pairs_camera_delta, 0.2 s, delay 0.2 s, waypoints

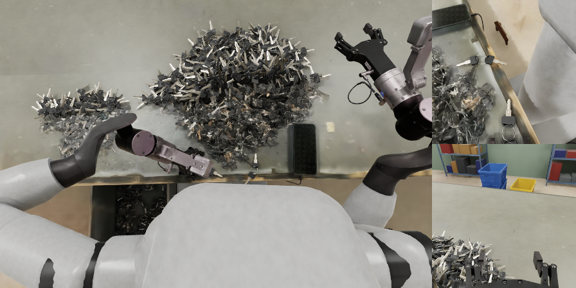R 337 -267 599, -31 -87 39, 95 -31 7, 71. L -51 71 766, 55 32 77, -35 93 -14, 42. Camera 788, 0 -15 -99

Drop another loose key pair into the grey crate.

L: position x=+4 y=+3 z=+8 rotation rx=-0.5 ry=+0.4 rz=+0.3 grip=-42
